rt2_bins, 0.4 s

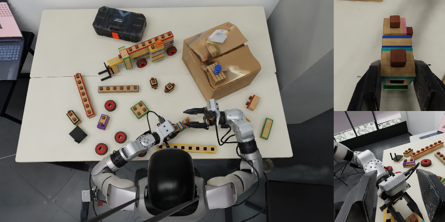R 262 -65 216, 2 100 1, 96 -1 -27, 45. L 265 -27 48, 44 -74 -50, -86 -51 -1, 31. Camera 14 3 1034, 32 0 -95, -2 -100 -1

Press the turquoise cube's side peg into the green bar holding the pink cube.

0 128 128 128 128 128 128 111 125 131 127 128 129 130 255
